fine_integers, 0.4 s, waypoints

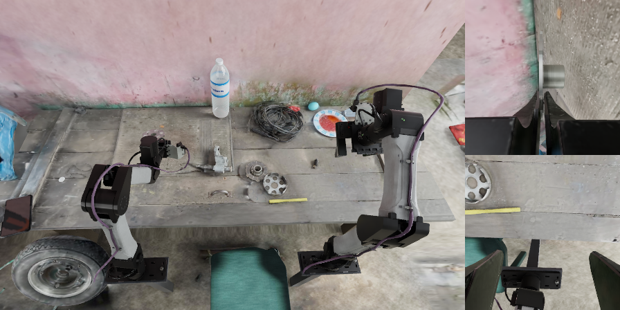R 275 -381 301, 44 1 -90, 2 -100 -1, 87. L 504 326 95, 92 -2 -39, -39 2 -92, 4. Camera -160 27 977, 54 -3 -84, -4 -100 1
27534,-38128,30100,-30503,-215,-7146,8700,50374,32554,9508,-14757,15239,-9973,354

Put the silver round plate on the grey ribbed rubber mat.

27530,-38124,30108,-30501,-217,-7149,8700,56049,37147,7999,-14529,13679,-10225,0
